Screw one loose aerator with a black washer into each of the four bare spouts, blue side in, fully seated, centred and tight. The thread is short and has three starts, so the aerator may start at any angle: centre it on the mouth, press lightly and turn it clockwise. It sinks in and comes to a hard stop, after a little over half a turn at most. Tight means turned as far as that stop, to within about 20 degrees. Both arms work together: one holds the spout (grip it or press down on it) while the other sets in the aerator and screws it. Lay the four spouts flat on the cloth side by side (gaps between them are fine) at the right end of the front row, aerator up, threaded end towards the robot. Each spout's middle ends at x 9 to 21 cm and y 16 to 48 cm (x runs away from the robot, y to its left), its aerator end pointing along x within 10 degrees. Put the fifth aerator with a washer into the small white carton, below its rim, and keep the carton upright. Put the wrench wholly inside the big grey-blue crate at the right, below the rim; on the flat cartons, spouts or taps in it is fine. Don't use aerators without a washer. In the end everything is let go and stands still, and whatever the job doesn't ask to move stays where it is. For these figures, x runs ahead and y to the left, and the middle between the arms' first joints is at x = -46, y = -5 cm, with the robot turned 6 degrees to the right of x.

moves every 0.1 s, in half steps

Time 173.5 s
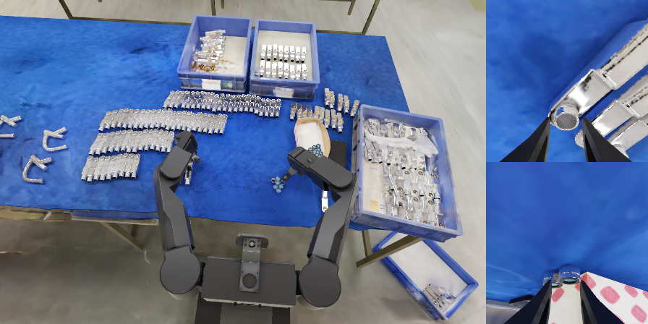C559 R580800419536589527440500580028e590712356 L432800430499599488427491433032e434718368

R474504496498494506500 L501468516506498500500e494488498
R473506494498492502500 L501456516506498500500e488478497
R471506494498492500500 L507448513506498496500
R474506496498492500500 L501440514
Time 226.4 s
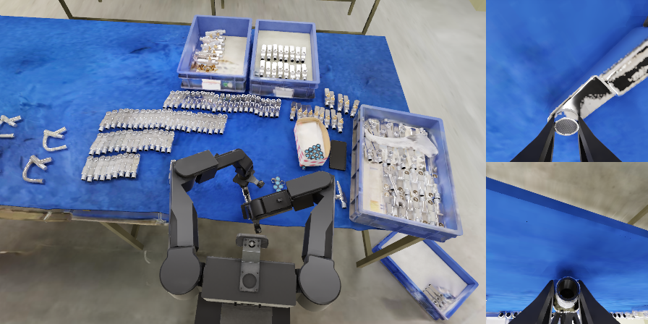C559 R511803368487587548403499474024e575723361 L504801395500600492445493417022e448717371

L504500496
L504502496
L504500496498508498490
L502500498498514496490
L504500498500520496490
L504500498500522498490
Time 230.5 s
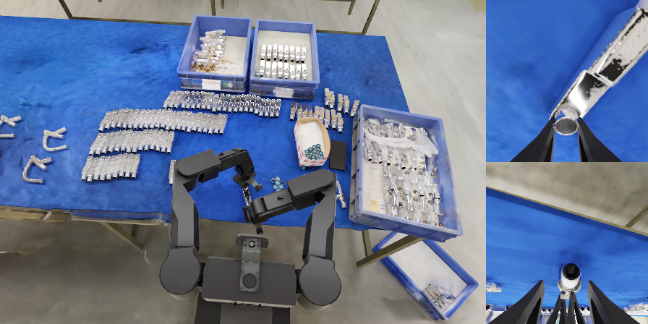C559 R513797362489587548403501476043e576719361 L505801393503599488428494430022e450716371

L498498506e490510499
L498498506e490510499
L498498506
L495498508
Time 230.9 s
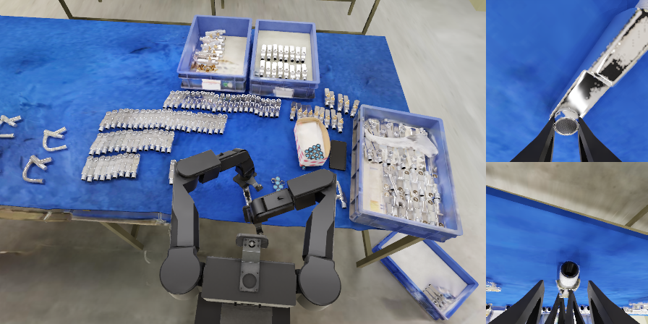C559 R513797363488587548403500476043e577719361 L506801393503599489428494431022e450717371

L495498508
L493498509
L495498508
L495498508
R505484492 L493498511
R509468487500498502500 L493498511
R548464494e541426487 L495498508
R587468509e568400472 L495498508
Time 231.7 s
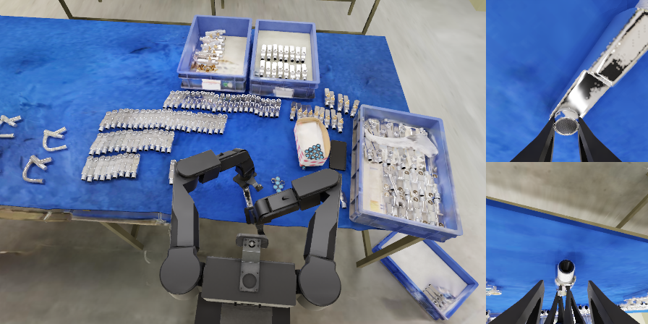C559 R516793360484587546403495475043e582715359 L506801393503599488428494431022e450717371

R630468550509506493500 L491490513504496500490e502474500
R629486558504512496500 L489484515506494502490e502464498
R618498569498518496500 L483476511506496506490
R605494582500522494500 L493462513
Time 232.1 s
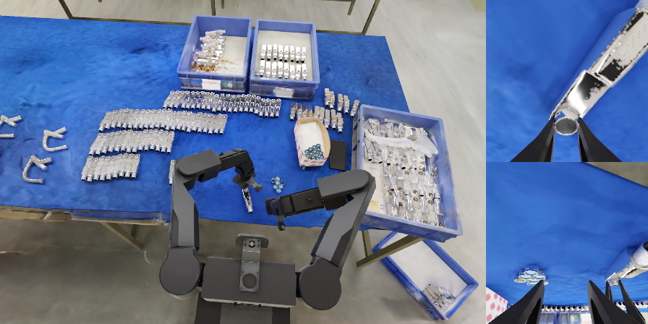C559 R539791370487588546402496480043e600701350 L505800392502599488429493430022e450713371

R597484607508526495500 L478434530504500500490
R597486613508526495500e551494466 L460410547
R605496606504528496500e552508468 L428424574508500497490
R603498604504532500500 L393448591508500495490e427494490
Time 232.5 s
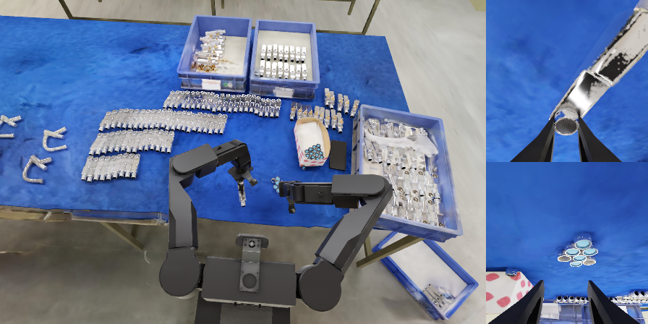C559 R556788389495586551400497494043e609697343 L497788399499600490423493437022e447707370

R598504600502526498500 L383472588501492492490e427496490
R603504602504526496500 L381486572500498498490
R609504606506530496500e518528495 L395484563500502496490
R609506608504530496500e516540499 L376480574504504504490
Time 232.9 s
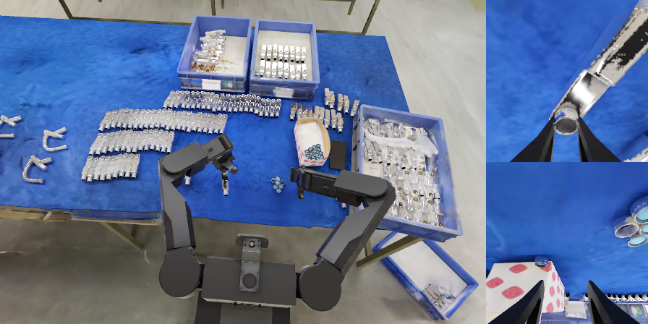C559 R572789407503586551400498508043e611699342 L477789410503599486420494441022e440705369

R576524578502522500500 L366472585508500503490
R551528556504514498500 L359478590508496505490
R523520532502506498500 L358488584506498504490
R506516520e498532506 L358488586508498503490
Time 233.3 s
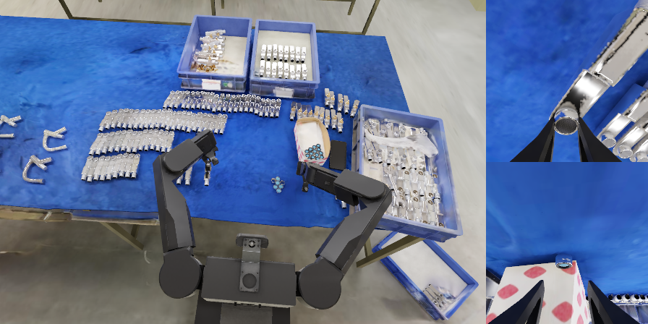C559 R581794416507585552401499515043e612706343 L457788424501599486415494447022e440702368

R501506514e506528500 L391504565508494501490e480540504
R498504506 L423524544508490503490e480550504
R508498505 L469534513502490494490
R512496505 L481518510502492498490
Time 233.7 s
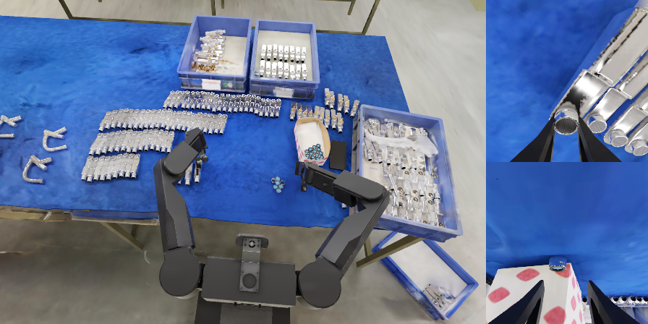C559 R579795416506585552401498514043e612709343 L446795428500599487416492446022e438710369

R510496505 L483492515506494500490
R510496505e506506496 L484478521508494499490e484498497
R510496505e506506498 L489480517506496498490e484498497
R508500503 L493486511504494494490
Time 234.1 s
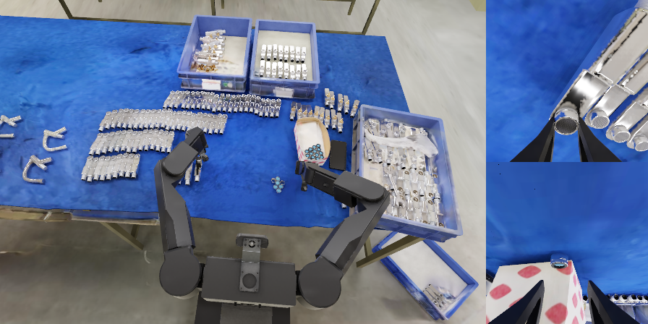C559 R580794417507585552401499515043e613710343 L446793430499599489416493446022e438710369

R508502501 L487490509504496498490
R506502502 L485490511504496500490
R508502501 L485490509504494500490
R506502502 L483488509504494500490
R506500504 L483490509504496498490
R506500502 L485490511504496498490
R506500504 L485490509504496500490
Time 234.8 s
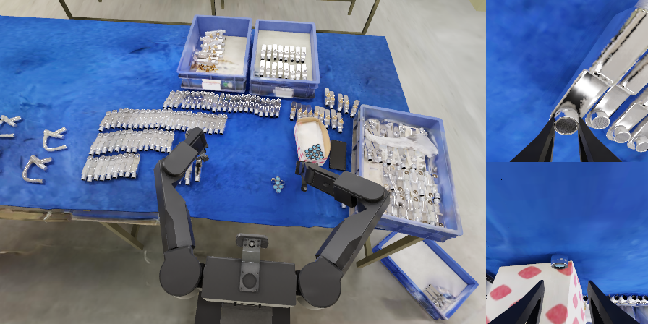C559 R580794417507585552401499515043e613710343 L446793430500599488416493446022e438710369

R506500504 L483490509504494500490
R506500504 L485490509504494500490
R511516511 L485500509504496498490
R516530521 L485510509
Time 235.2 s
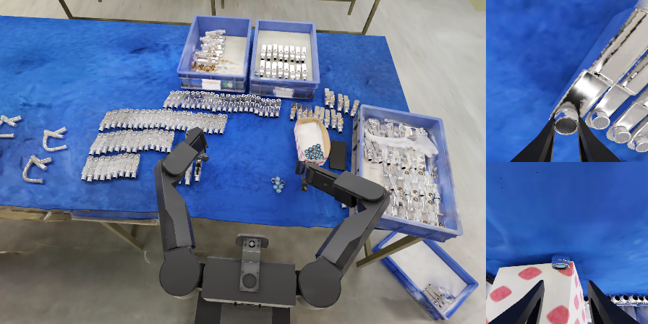C559 R581796418506585552401498515043e613711343 L446794430500599489416493446022e438711369

R520538524 L483518509504494498490
R514536525 L483518509504494500490
R508522523 L483512511504494498490e486524499
R507516517 L485506513504494498490e486522497
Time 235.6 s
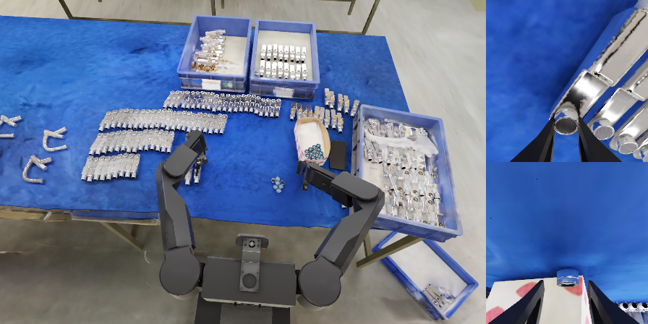C559 R583802421507585552401498516043e611715345 L445799430499599489416493447022e437715369

R505512514e496518502 L489506509504492496490
R503510510e498518502 L483500509504494500490
R498512506 L483492511504494500490
R501504508 L483490511504494500490
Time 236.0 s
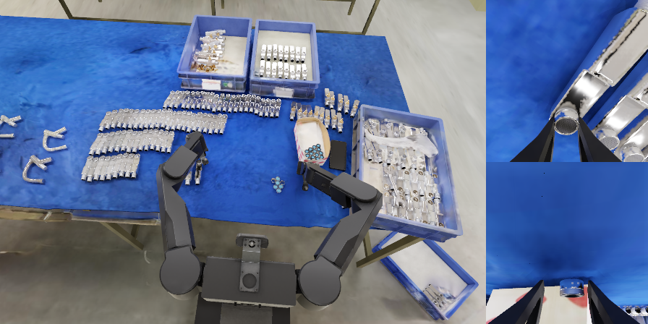C559 R584804422507585551401499516043e611717345 L445801430500599488416494446022e437717369

R501500510 L483488511504494500490
R496500506 L485488511504496500490
R494500504 L485488511504496500490
R494498504 L485490511504496500490
R494500504 L485490511504496500490
R494498504 L485488511504494500490
R494498504 L485488511504494500490
R494498504 L485488511504496500490
R494500504 L485490511504496500490
R494500504 L485490511504496500490
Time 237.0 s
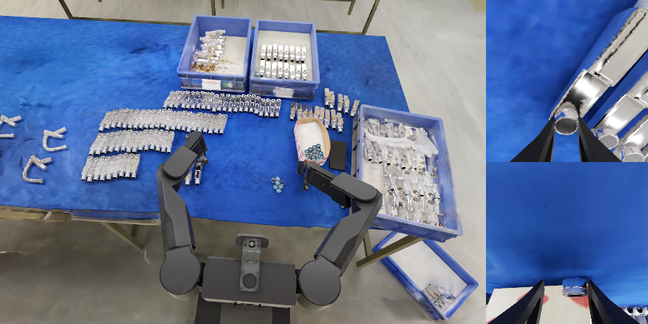C559 R585804422508585552401499517043e611718345 L445801430500599488416494445022e437717369

R496500504 L485490511504496500490
R496500504 L485488511504496500490
R496500504 L485490511504494500490
R496500504 L485490511504494500490
R498500504 L485490511504496500490
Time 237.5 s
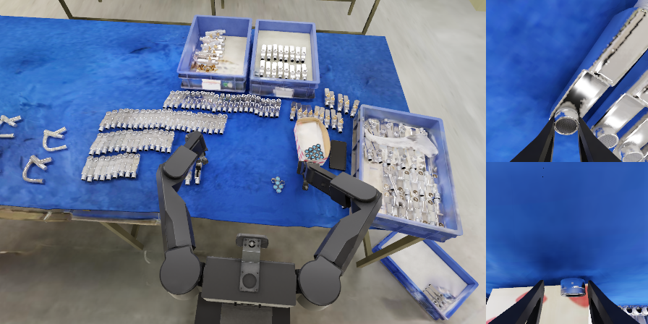C559 R584804422508585552401499516043e610718345 L445800430500599488417494445022e437717369

R498500504 L487490511
L487490511504496500490
L487490511504496500490
R494500502 L487490511504496500514
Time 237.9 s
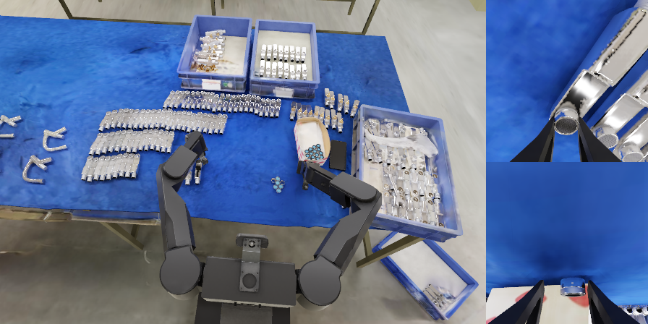C559 R584804423508585552401499516043e610718345 L445800430500599488417494445023e437717369

R492500503 L487490511504496500512
R490500503 L487490511504496500509
R492500501 L487490509504496500500
R498500500500502500494 L489484507
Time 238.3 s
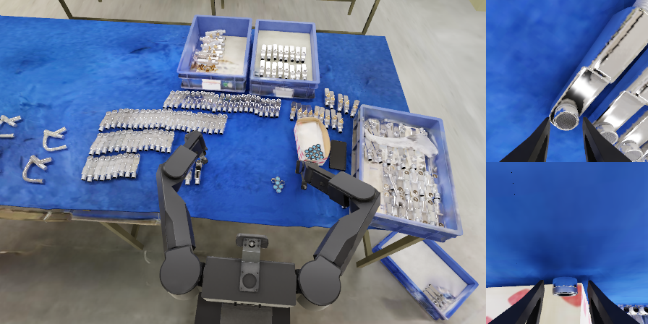C559 R582804423507585552401499516043e609718346 L445800431501599489417494445033e437717369

R500502500500502500494 L490478505
R498502500498500502488 L494456500
R498502498498500502488 L494432500
R500490494500500500488 L499416488
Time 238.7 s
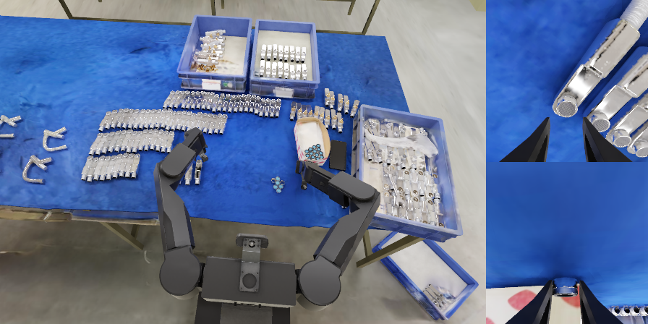C559 R583804423508585551401499516025e610717346 L445792430501599489418495443033e434712368

R499480486500500500488 L500420472
R496450470500500500488 L510434447
R490428455500500502488 L519442436
R493398466502496504494 L523446436500506496500
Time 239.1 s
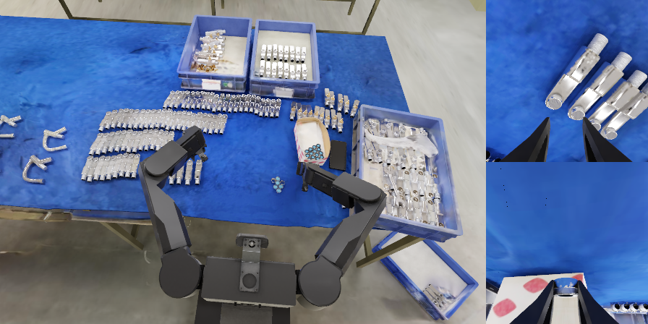C559 R582797417509586550402500517023e613713343 L446780421499599490419493442033e425701364

R494390478500494504494 L522450444500506496500
R509386509498492500494 L515462461
R521382536498488500504 L508474475
R545394567498488498500 L503486486
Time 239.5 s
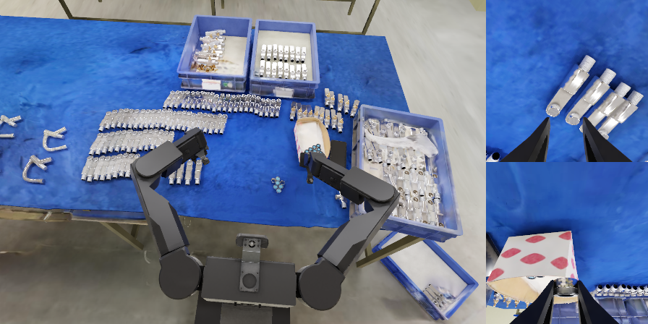C559 R581776419501588547400497507023e614700339 L449775415500599489417494444033e420697361

R567408587498492498500 L498490494
R578472596496492496500 L494492498
R574524598496492496500 L494492498
R564554567496500496500e467560541 L494492498
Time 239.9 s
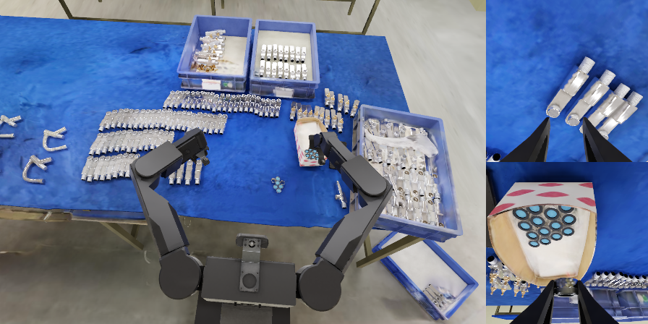C559 R591770437497590544400499495023e609698343 L450775414500599489417494444033e420697361

R549572530496506496500e482562528 L494492498
R521542506 L494492500
R510514505 L494492500
R503492508 L496492500
